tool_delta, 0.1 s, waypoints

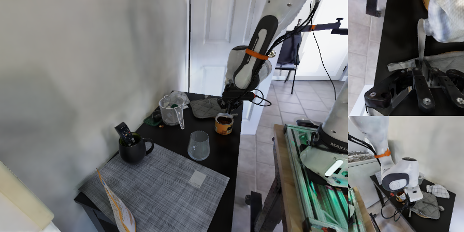R 275 498 777, 2 99 12, -99 0 11, 7. Camera 530, -2 55 83, 100 4 0

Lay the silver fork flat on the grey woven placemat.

R503501500500500500493
